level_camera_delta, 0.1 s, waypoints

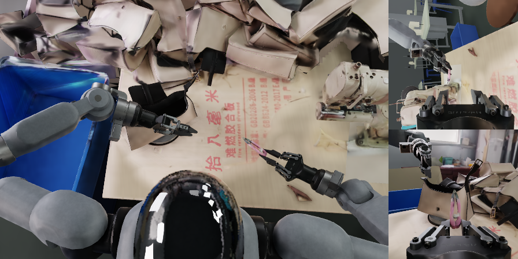R 242 1032 263, -84 20 50, 51 0 86, 19. L 7 972 310, 92 35 -18, -35 94 7, 41. Camera 1238, 2 95 32, 100 -2 0

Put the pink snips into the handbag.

R430494513502472501481 L503509500500502499501
